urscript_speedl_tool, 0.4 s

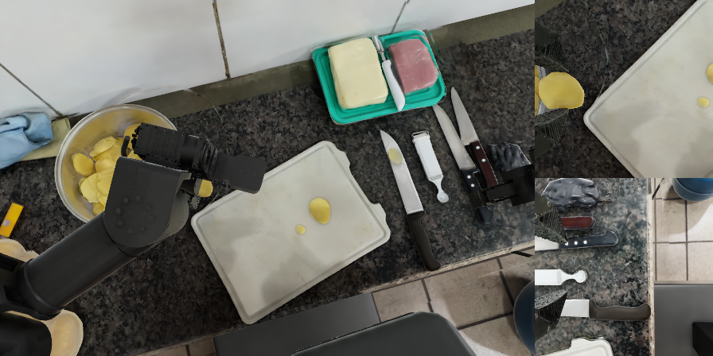R 416 797 140, 0 100 0, -97 0 -25, 55. L -128 803 167, 0 100 1, -24 1 -97, 43. Camera 958, 0 98 22, 100 0 0

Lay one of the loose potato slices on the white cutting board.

speedl(in_tool([0.000, 0.000, 0.000, 0.00, 0.00, 0.00]), a=5) # right
rq_move(104) # right
speedl(in_tool([0.194, -0.036, 0.170, 0.00, 0.00, 0.00]), a=5) # left
rq_move(157) # left
